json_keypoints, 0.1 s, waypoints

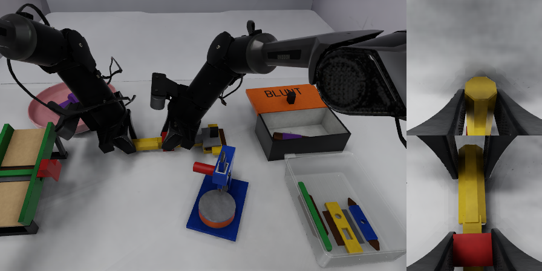R 433 39 24, -3 55 -83, 100 6 0, 30. L 428 120 19, 2 -31 -95, 100 6 0, 25. Camera -2 -16 427, 74 -4 -67, -5 -100 0
{"right": {"points": [436.6, -27.1, 123.6, 407.7, 37.7, 23.7, 457.5, 40.7, 23.7]}, "left": {"points": [425.7, 156.8, 133.4, 450.5, 120.9, 19.4, 405.7, 118.2, 19.3]}}

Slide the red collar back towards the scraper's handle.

{"right": {"points": [435.4, -17.6, 124.3, 410.4, 47.6, 24.6, 451.0, 50.0, 24.3]}, "left": {"points": [424.8, 156.9, 133.4, 437.3, 120.2, 19.4, 417.3, 119.0, 19.3]}}
